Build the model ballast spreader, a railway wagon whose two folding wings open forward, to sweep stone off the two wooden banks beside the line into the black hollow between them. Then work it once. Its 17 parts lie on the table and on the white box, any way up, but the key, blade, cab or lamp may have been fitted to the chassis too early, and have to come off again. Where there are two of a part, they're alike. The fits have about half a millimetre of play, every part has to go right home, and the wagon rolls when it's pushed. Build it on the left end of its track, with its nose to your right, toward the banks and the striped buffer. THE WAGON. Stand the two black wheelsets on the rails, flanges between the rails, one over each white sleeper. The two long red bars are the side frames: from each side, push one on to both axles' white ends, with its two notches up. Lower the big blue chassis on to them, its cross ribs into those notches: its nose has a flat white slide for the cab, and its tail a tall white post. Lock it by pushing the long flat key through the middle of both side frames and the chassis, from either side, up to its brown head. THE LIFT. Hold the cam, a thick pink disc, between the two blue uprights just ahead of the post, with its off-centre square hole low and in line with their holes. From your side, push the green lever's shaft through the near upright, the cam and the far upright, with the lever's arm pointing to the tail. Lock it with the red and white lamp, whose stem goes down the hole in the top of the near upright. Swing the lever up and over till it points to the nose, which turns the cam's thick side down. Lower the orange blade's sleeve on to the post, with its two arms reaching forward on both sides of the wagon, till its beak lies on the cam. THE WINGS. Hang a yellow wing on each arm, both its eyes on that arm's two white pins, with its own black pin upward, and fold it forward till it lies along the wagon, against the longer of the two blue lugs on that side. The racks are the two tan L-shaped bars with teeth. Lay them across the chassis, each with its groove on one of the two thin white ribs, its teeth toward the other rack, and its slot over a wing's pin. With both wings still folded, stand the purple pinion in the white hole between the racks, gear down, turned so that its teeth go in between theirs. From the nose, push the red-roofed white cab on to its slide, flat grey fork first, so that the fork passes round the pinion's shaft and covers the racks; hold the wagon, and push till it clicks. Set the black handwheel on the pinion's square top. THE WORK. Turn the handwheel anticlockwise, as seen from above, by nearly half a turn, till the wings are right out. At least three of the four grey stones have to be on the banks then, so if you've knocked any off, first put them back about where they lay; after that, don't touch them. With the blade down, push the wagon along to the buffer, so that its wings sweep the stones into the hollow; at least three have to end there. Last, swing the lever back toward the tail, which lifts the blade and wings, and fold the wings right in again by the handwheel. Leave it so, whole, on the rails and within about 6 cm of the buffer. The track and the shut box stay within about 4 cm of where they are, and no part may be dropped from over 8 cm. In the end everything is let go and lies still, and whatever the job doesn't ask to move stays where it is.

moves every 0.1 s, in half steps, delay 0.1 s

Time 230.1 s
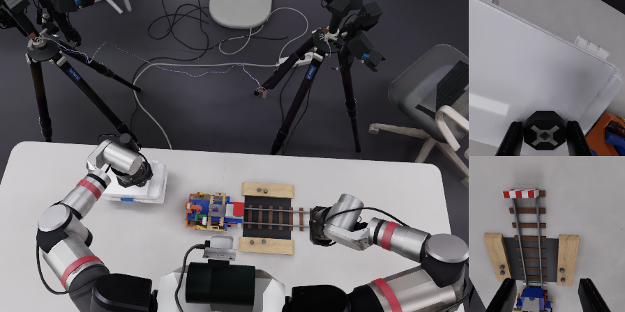C568 R561796299489599508492507401061e607695261 L409806344499600502594500534042e389722285

L500462500
L500452502
L534466494502510500490
L567482485502520500490
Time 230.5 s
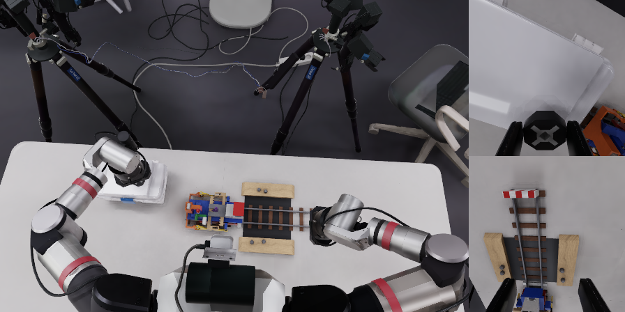C568 R561796299489599508492507401061e607695261 L410800343499600502594501534042e388720285

L597492473500536500490
L610492466498546500490
L618490464498554500490
L616490466498560500490
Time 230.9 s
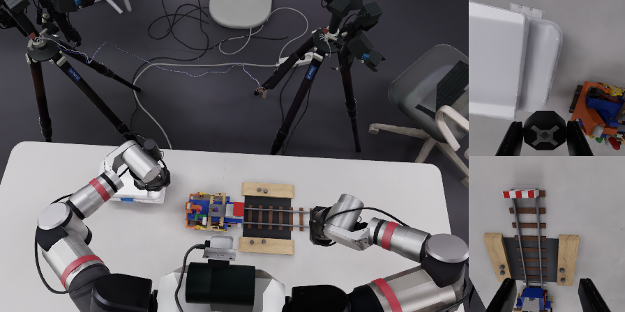C568 R561796299489599508492507401061e607695261 L429798337499600502600501507042e391721287

L616490466498564500490
L616490466500566500490
L616492466500564500490
L616492466498560500490
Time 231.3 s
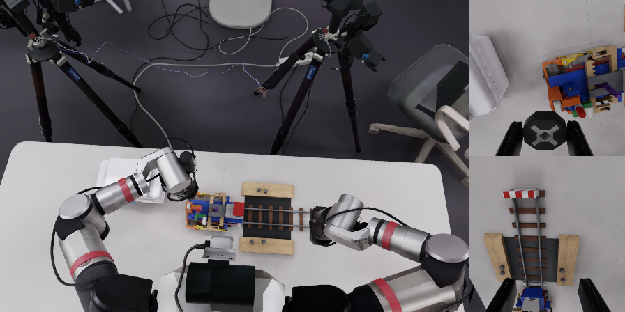C568 R561796299489599508492507401061e607695261 L453797329499600501592501461042e402725293

L614496466498554500490
L612502466500548500490
L577528478500532500490
L544552490500518500490
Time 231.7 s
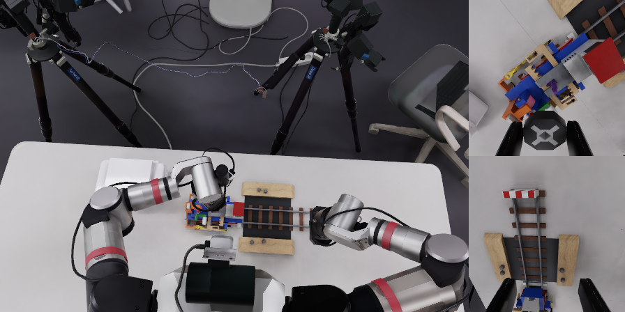C568 R561796299489599508492507401061e607695261 L476798322500600500571500430042e417728298

L514536497500508502490
L504510496
hold
L500498504
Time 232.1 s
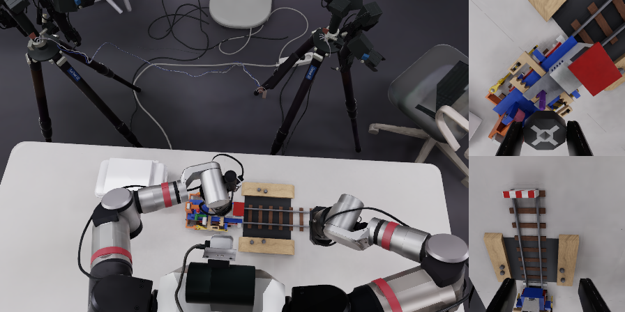C568 R561796299489599508492507401061e607695261 L480804321499600500567500426042e421731298

L500498504
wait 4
L498510500500516500490
L496522500500532500490
L496526498500534500490
L496526498500534500490
L498520498500528500490
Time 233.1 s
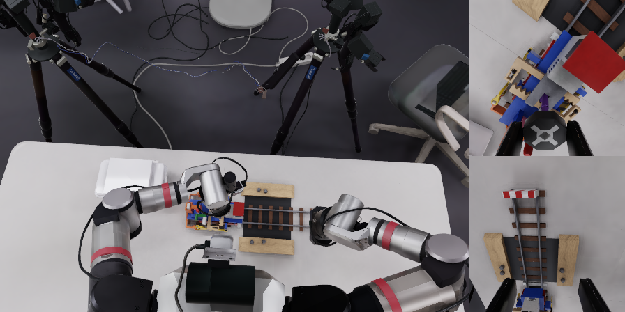C568 R561796299489599508492507401061e607695261 L479807321499600500549501413042e422731297

L498516498500522500490
L500510498500512498490
L500504498
hold
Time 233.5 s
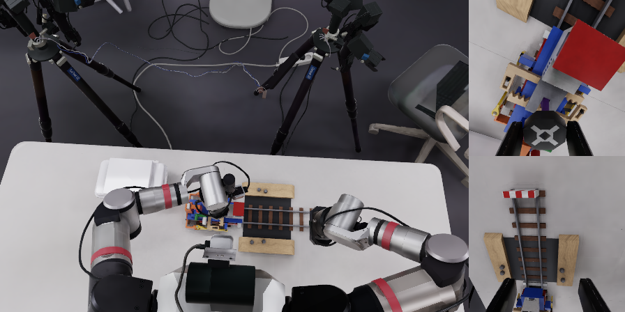C568 R561796299489599508492507401061e607695261 L479810321500600501537501407042e422731297

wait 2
L500504498
L500508500
L500508500
L500508498
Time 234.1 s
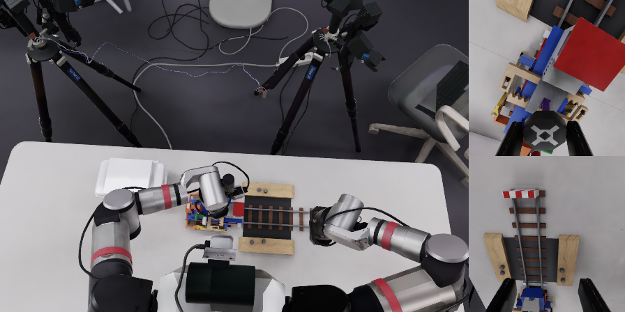C568 R561796299489599508492507401061e607695261 L478811321500600501537501407042e421732297

L502508498
L502506498
L502504498
hold
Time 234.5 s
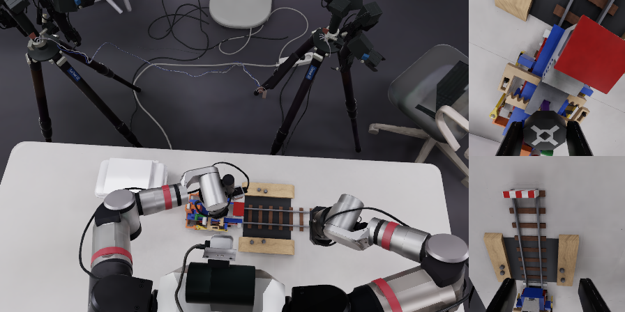C568 R561796299489599508492507401061e607695261 L478812321500600501537501407042e422732297

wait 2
L502504500
L500508500
L500510500
L500510498
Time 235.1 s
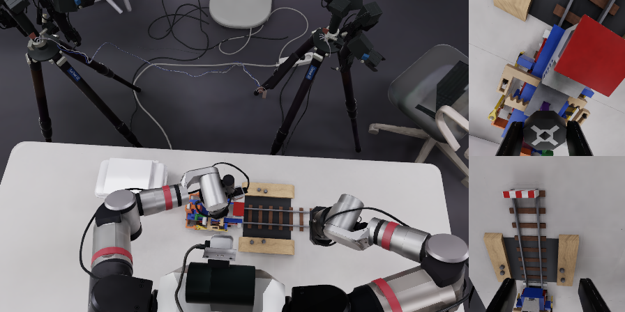C568 R561796299489599508492507401061e607695261 L478813321500600501537501407042e422732297

L502508498
L500506500
L500504500
L500504500
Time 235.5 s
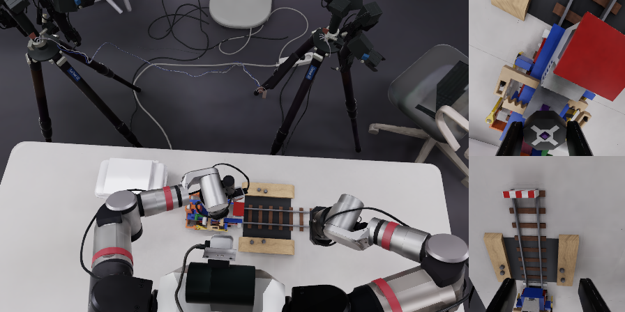C568 R561796299489599508492507401061e607695261 L479814321500600500537501407042e422733296

hold
hold
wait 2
L500502500500482500490
L500502500500464500490
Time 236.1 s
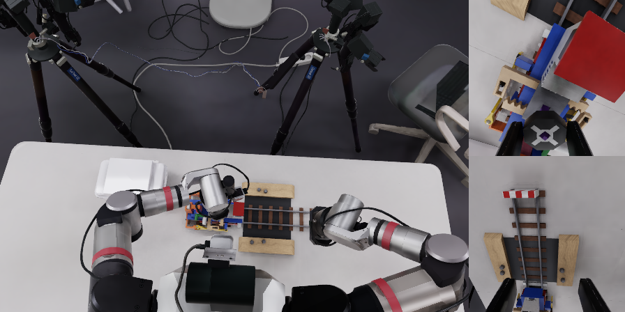C568 R561796299489599508492507401061e607695261 L479815321500600501540501408042e423733296

L498502500498448500490
L500500500498436500490
L500500500500434500490
L498502500500434500490
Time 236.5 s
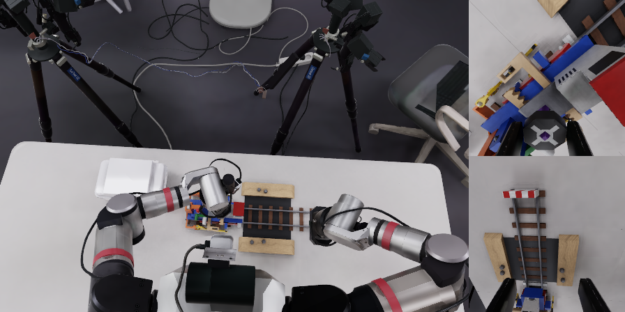C568 R561796299489599508492507401061e607695261 L479815321500600500573500432042e423736294

L498502498500432500490
L498500498500432500490
L498500498500434500490
L500502500500434500490
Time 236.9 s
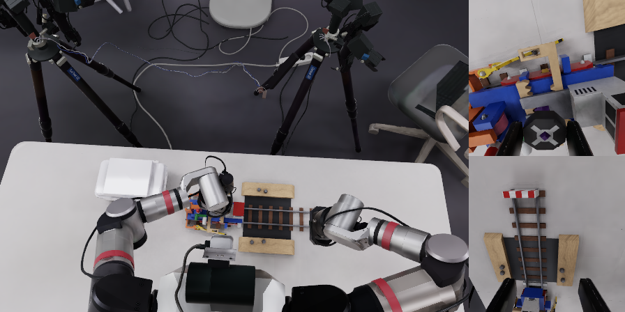C568 R561796299489599508492507401061e607695261 L478815321500600500597500477042e423739292

L500502500500434500490
L498500498500434500490
L498500498500434500490
L498502498500434498490
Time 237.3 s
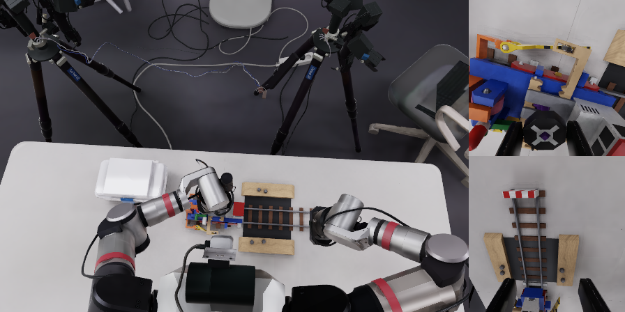C568 R561796299489599508492507401061e607695261 L478815321500600501596500527042e423742289

L500502498500434498490
L498500498498434500490
L498500498498432500490
L498502500500432500490
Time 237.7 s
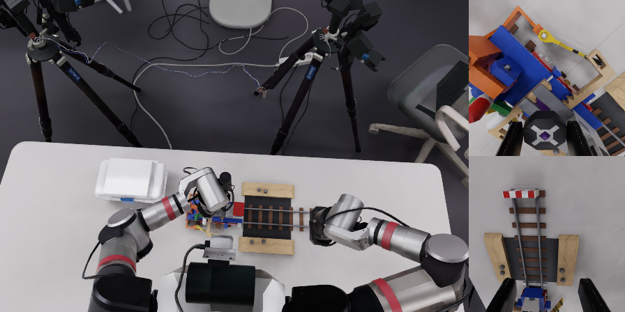C568 R561796299489599508492507401061e607695261 L478815321500600500571500570042e424745286

L500502498500434500490
L500500498500434500490
L498500498500434500490
L498502498500434500490
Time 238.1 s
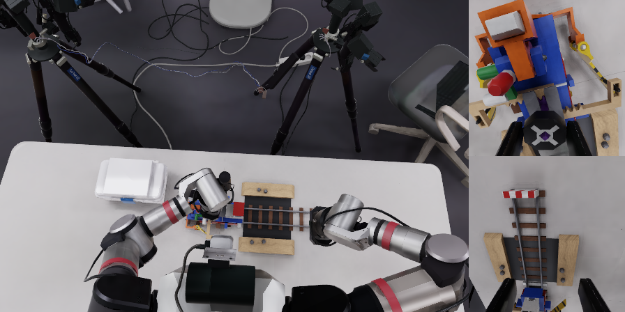C568 R561796299489599508492507401061e607695261 L478815321500600501528500596042e426749283

L500502498500442500490
L500502498498450500490
L498500498498462500490
L498502498500470500490e492494506
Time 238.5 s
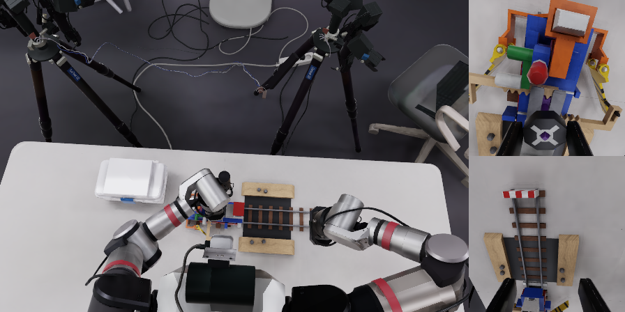C568 R561796299489599508492507401061e607695261 L478815321500600500487500599042e428751280

L500502498500484500490e488492509
hold
hold
L496500500
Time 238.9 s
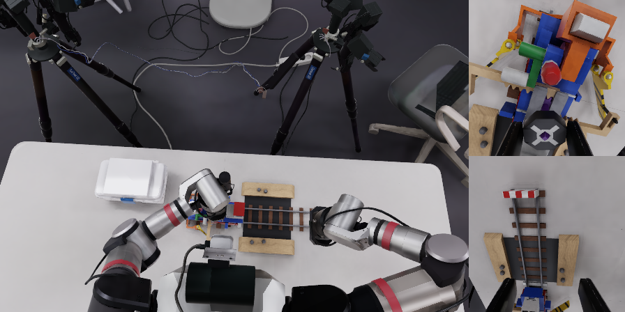C568 R561796299489599508492507401061e607695261 L479815321500600500477500597042e427750281

L496500500
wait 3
L498500500500500500514
L498500500500500500513
L500500500500500500511
hold
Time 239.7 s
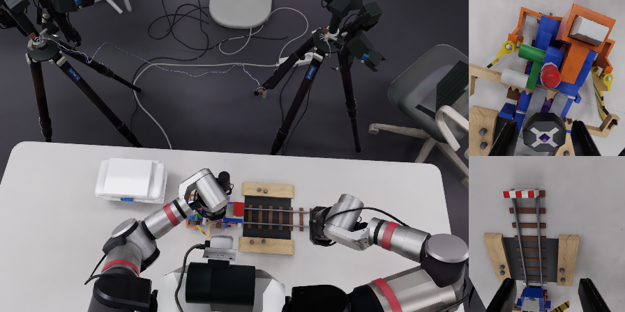C568 R561796299489599508492507401061e607695261 L478815321500600500477500597053e427750281

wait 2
L502488500
L502478500
L502464502
L500456504e483478523
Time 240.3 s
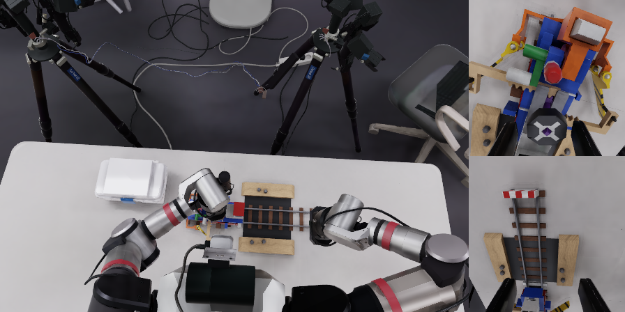C568 R561796299489599508492507401061e607695261 L478812320499600499477500597053e425750281

L481462487511528483500e422482500
L456470470521558471500
L448488455528572469491
L454496458538578466491
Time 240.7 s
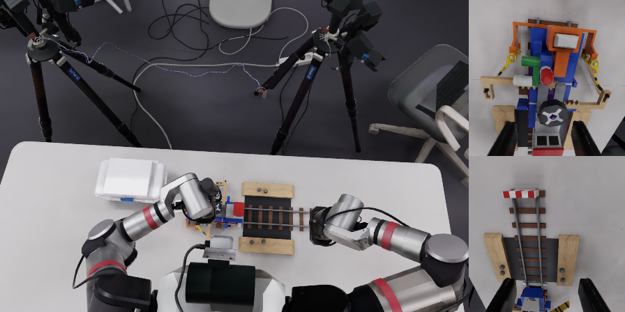C568 R561796299489599508492507401061e607695261 L473805317515599508505491599051e409746277

L454500458545576470485
L454502460549574472489
L458508464557570475488
L454516464561566479493
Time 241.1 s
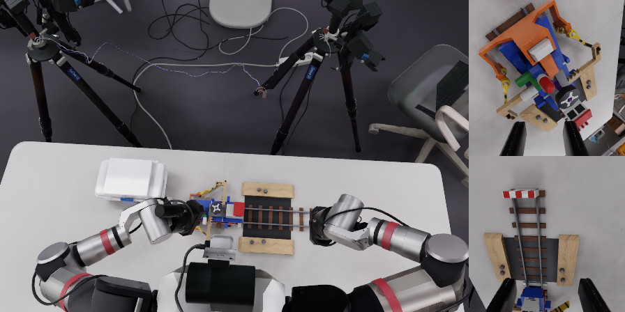C568 R561796299489599508492507401061e607695261 L465804310547585524552451570034e384737261

L460528464561558483500
L467526480540532492500
L475530479536528492500
L481518489534526492500
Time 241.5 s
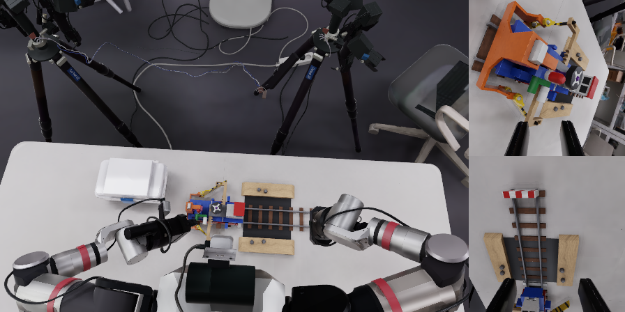C568 R561796299489599508492507401061e607695261 L459808304566567534562426525030e375727255

L504536502528520497500
L543544522536522494500
L535530514520512495500
L510508503
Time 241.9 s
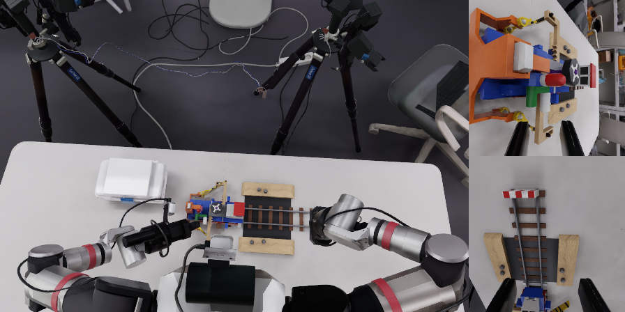C568 R561796299489599508492507401061e607695261 L462815305574556537561421497030e378731260

hold
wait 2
L516510509
L531522516
L533522516
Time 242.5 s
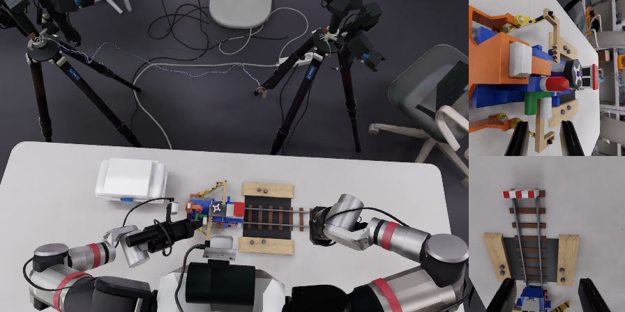C568 R561796299489599508492507401061e607695261 L464817307575555537561420496030e381733261

L525518511
L516510507
L508506504
L504504502502500500479
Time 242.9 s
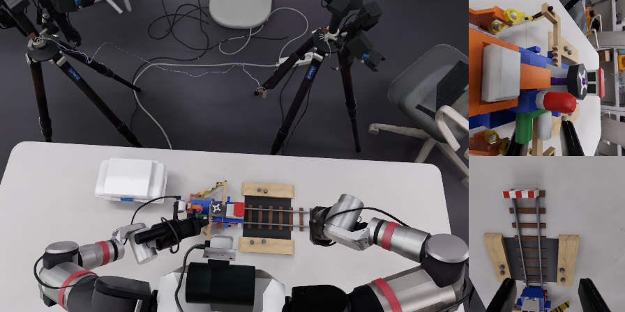C568 R561796299489599508492507401061e607695261 L468820309575555537560420496030e385738263

L502502500502500500479
L502500498500500500490
hold
hold
